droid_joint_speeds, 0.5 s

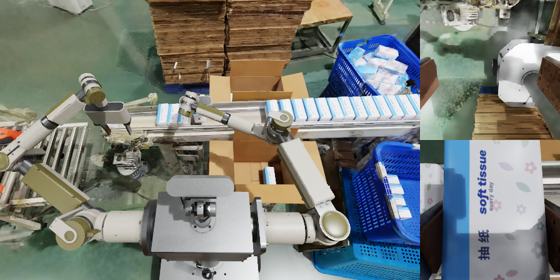R joints 2 110 -45 -116 -81 -114, 659 50 106, 50 -4 -86, 0 -100 5, 55. L joints -29 37 -104 -114 108 -56, 414 386 240, -1 0 -100, 3 -100 0, 84. Camera -143 -34 1091, 52 2 -86, 1 -100 -2

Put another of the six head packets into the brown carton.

[0.04, 0.00, 0.01, 0.05, -0.02, -0.01, 0.50, 0.00, 0.00, 0.00, 0.00, 0.00, 0.00, 0.00]
